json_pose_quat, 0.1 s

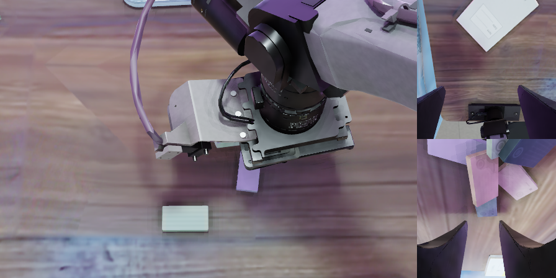R 252 -145 33, 1 -4 -100, 98 20 0, 38. L 274 359 306, 45 1 -89, 3 -100 0, 87. Camera 0 -28 708, 34 -1 -94, 1 -100 1
{"right": {"position": [0.252, -0.145, 0.033], "rotation": [0.016, 0.631, 0.776, -0.013], "gripper": 0.038}, "left": {"position": [0.274, 0.359, 0.306], "rotation": [0.003, -0.973, -0.017, -0.232], "gripper": 0.087}}

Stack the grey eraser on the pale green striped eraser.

{"right": {"position": [0.255, -0.134, 0.034], "rotation": [-0.004, 0.599, 0.800, -0.002]}, "left": {"position": [0.274, 0.359, 0.307]}}
